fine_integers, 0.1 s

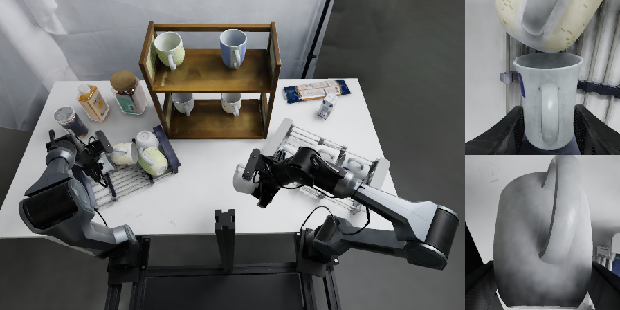R 144 -114 196, 23 30 -92, 91 -41 9, 74. L 271 433 92, 28 13 -95, -80 -52 -31, 40. Camera -162 -22 900, 49 -2 -87, -2 -100 0
14369,-11370,19636,-24740,-16275,-5568,7353,27108,43278,9210,-25255,13775,-2783,4026

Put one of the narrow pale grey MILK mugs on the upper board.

14384,-11399,19626,-24741,-16276,-5566,3364,27305,43189,8560,-25291,13666,-2963,3455
